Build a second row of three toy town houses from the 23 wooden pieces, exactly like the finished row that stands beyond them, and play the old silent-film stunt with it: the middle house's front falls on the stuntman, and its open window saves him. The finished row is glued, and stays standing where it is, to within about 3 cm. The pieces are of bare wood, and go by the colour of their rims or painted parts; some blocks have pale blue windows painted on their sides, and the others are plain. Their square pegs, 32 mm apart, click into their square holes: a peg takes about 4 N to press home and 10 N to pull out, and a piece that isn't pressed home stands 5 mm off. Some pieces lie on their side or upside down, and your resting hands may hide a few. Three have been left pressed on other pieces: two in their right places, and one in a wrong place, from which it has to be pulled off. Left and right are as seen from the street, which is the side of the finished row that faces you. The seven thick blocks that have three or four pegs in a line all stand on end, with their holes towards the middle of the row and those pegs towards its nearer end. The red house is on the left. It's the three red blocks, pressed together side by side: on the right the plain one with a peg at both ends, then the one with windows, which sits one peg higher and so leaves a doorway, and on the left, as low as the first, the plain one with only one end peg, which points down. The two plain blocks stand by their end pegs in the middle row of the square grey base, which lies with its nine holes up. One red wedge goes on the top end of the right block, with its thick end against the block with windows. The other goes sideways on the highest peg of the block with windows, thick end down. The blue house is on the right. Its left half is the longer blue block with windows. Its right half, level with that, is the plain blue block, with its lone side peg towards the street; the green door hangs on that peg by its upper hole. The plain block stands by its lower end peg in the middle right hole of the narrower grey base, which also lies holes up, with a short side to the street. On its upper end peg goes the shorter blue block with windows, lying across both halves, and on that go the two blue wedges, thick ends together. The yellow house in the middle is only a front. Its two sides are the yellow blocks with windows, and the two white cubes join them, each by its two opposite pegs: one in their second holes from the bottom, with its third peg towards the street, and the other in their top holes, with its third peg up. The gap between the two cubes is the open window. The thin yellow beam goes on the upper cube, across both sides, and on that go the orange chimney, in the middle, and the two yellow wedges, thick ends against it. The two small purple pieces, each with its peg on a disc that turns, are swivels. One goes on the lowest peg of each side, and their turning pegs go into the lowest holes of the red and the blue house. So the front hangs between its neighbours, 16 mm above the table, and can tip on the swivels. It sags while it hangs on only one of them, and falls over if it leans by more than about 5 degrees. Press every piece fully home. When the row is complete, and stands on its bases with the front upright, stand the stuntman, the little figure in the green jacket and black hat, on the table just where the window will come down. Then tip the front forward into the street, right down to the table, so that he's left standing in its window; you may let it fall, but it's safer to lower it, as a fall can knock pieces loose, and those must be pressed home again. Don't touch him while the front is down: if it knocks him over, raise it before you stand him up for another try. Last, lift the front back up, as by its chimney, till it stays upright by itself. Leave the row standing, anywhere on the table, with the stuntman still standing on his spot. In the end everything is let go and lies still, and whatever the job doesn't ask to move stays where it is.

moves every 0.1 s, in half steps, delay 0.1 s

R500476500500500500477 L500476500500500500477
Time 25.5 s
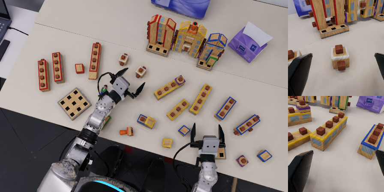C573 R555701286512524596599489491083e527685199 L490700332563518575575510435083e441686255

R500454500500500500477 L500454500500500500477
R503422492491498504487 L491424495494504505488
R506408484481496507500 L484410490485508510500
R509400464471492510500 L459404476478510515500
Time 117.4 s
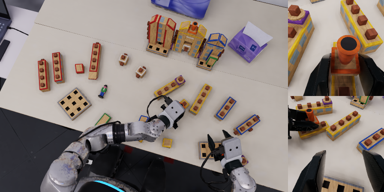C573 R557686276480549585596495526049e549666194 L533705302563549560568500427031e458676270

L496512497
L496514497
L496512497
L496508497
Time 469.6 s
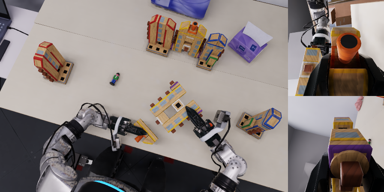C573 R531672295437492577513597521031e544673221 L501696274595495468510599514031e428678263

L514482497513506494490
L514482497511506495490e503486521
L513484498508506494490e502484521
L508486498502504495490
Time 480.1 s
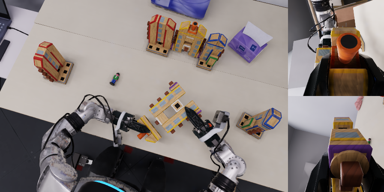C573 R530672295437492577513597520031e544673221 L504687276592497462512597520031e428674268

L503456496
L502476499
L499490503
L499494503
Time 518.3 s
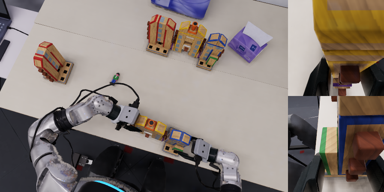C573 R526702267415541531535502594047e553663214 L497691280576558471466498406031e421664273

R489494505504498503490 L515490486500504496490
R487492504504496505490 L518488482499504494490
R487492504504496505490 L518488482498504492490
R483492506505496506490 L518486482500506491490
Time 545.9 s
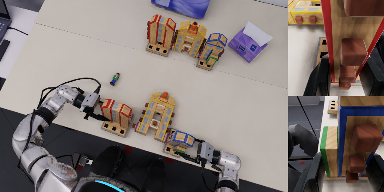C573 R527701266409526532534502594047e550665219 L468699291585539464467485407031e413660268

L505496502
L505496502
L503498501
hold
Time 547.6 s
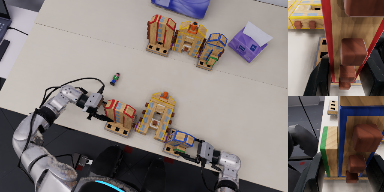C573 R527701266409526532534502594047e550665219 L471698290585539464466486407031e413660269

L505502496
hold
hold
hold
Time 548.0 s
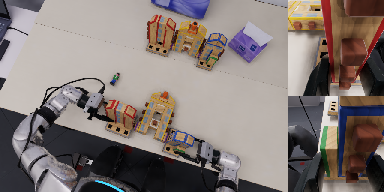C573 R527701266409525532534502594047e550666219 L472698290585539464467486407031e413660269

hold
R496498500 L505498496
R492498502501498502490 L509496496499502498490
R489498501 L514494493
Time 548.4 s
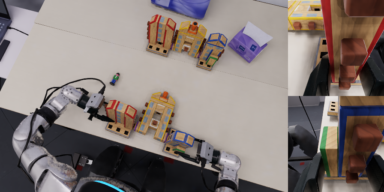C573 R526701266409525532534502594047e550666219 L472698290584539464467486407031e413660269

R488496503502496504490 L518494491
R484496503503494505490 L520492490500504496490
R486496503502496504490 L516492492500504496490
R484494503503496505490 L517490494501504493490
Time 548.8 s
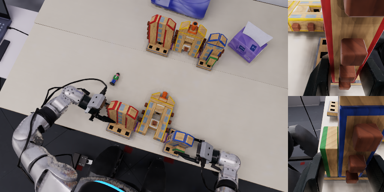C573 R526701266409526532534502594047e550666219 L473698289584540463466485407031e413660269

R480494505504494507490 L518490491500504491490
R480494505504494507490 L520490490500504491490
R478492506505494506490 L522488489499504489490
R500500500500500500490 L500500500500500500490
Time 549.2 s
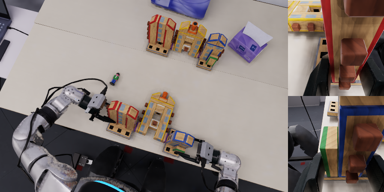C573 R526701266409525532533502594047e550666220 L473698289584540463466485407031e413660269

hold
R494500501
R495500503
R494500501
R494500501500500500490 L502504499505500496490
R494500501500500496490 L502508499509500491490
R493500499499500494490 L501512497512500488490
R494500501501500493490 L501512497512500488490
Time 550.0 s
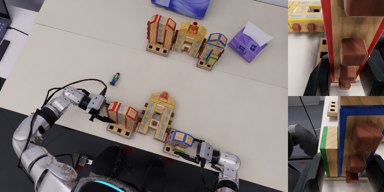C573 R526701266409527532534502594047e551665219 L473699289585539464466488407031e413660268

R494500501501500493490 L502512499512500488490
R496500500 L504512498510502488490
R496500500500500496490 L504508498509500491490
R496500500 L504508498507500492490
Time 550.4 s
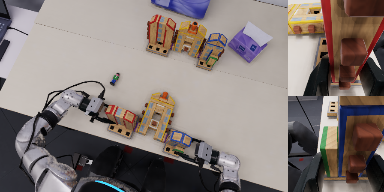C573 R526702266411531533535501594047e552663217 L473701289587536466465496406031e414663267

R496500500 L503506496504500494490
L504504498
R496500500502498499536 L503502496499500498537
R496498500502498499536 L503502496499500498537
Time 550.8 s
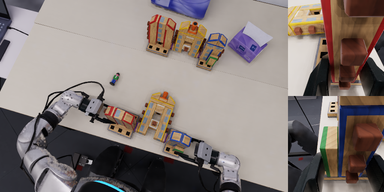C573 R526702266411532533535500594050e552663217 L473702289588535467465500406034e415664267

R500500500501498497530 L501502497498500501530
R509500500500502496510 L499504498498498501510
R509500500 L497504499
R504502500 L497504499
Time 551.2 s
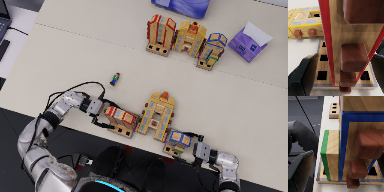C573 R525701266411532532534500594081e552662217 L474702288588534467465501406067e415665267

L497502499
R507498496500506500500 L490500503499494503500
R514496493498510501500 L484496503499490503500
R527488487498522501500 L471488510500478500500
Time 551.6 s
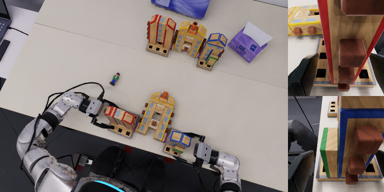C573 R526701266412533534536500593081e553662216 L473702288588535468466500406067e413664266

R539482485501532502500 L462480514501468497500
R549476483502540504500 L452474521501460497500
R552472483504544505500 L450468525504456494500
R549472487504540503500 L456468524504460494460
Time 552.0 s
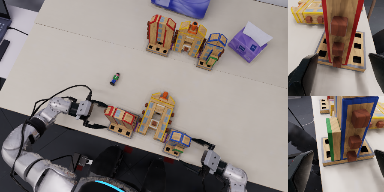C573 R534700262420534550553501585081e555657208 L464701290592537486486498401067e407659261

R539476490504534503500 L464470522504466494460
R541464489504520503500 L482478518504480494460
R550450480504510503500 L495486512503492496472
R539458485504504503500 L501494506504498498485
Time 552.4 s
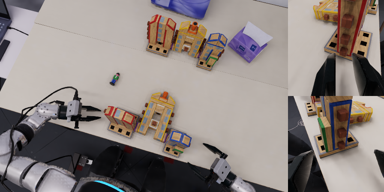C573 R542695259430534563567500574081e556651201 L458697293593535503503499400015e403653257

R539460483
R542462482
R546460480
R535470485
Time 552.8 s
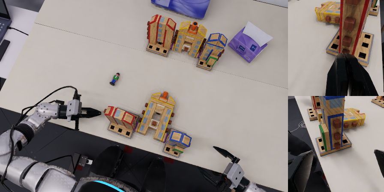C573 R548688256430532563567500574081e557648199 L458697293594535504504500400002e403653257

R530474488
R526478489
R526480489
R523482493
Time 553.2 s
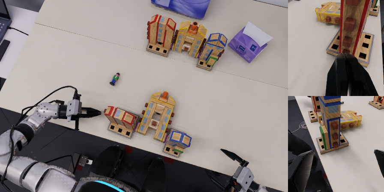C573 R552684254429532563567501574081e557646199 L458697294594535504504500400002e403653257

R522484494
R520484495
R519484493
R519484493
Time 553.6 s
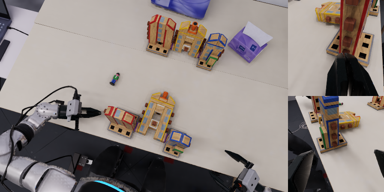C573 R555681252429532563567501574081e557645199 L458697293594535504504500400002e403653257

R516488497
R513492498
R509494500
R506496499
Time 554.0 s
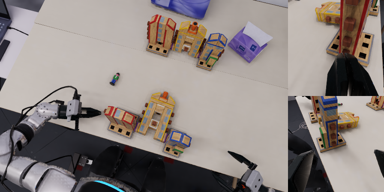C573 R556680252430532564567501574081e557645199 L458697293594535504504500400002e403653257

R506496499
R506496499
R506498499
hold
hold
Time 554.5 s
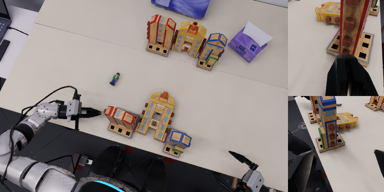C573 R557680252430532564568500573081e557645199 L458697293594535504504500400002e403653257

hold
hold
R498500501e499500498
R495500504502502504500e498502496
R492502511502506508500e498504496
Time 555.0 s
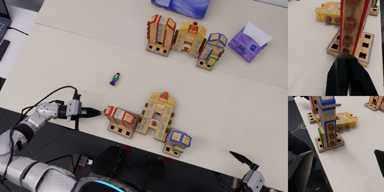C573 R557680252431531565568501573081e557645199 L458697294594535504504500400002e403653257

R488502517502508513500e499508494
R484504521502510517500e497512490
R483502524503512519500e497516488
R483500528503516519500e495516485
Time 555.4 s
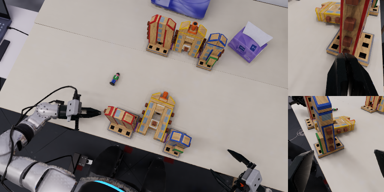C573 R556680254433525569573506568081e556647197 L458697294594535504504500400002e403653257

R484498530502518521500e493516481
R485496532502520521500e492518479
R486494531501522520500e490518476
R491494527500524518500e489516472
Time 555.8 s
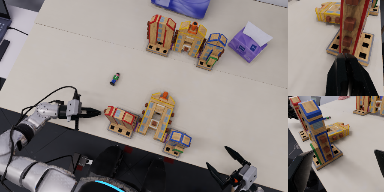C573 R554682258440518578580517557081e555650193 L458697294594535504504500400002e403653257

R494490523500524513500e486516471
R501490520498526510500e484514468
R505488515496526506500e482510464
R512488510494528501500e480508463
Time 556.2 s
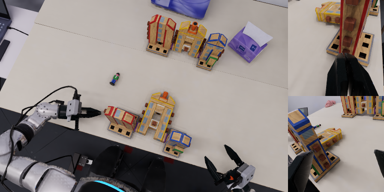C573 R555682261454515587587527541081e552652187 L458697294594535504504500400002e403653257

R517488503494530496500e479504461
R522486496491530491500e476500460
R529484490491530487500e476496460
R532484484489530481500e474494461
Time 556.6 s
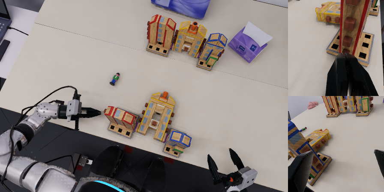C573 R559683260472522593593530521081e548653180 L458697294594535504504500400002e403653257

R534482479487528478500e475492463
R536482473486528476500e474490466
R538480473485526474500e476488469
R537480471485524474500e477486471
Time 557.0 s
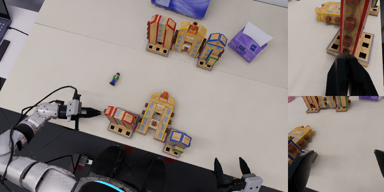C573 R565682255493534594598520500081e544651174 L458697294594535504504500400002e403653257

R534480470486522476500e479486475
R531482472489520477500e481486478
R525484474489516478500e485488483
R518486482493512481500e487492486
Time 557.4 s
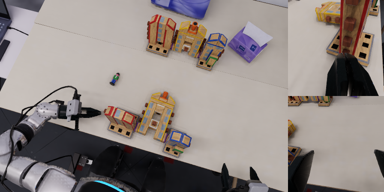C573 R571680249510543590599508486081e541648170 L458697294594535504504500400002e403653257

R512488488496506487500e491496491
R505492493498502492500e496498495
R503496496
hold
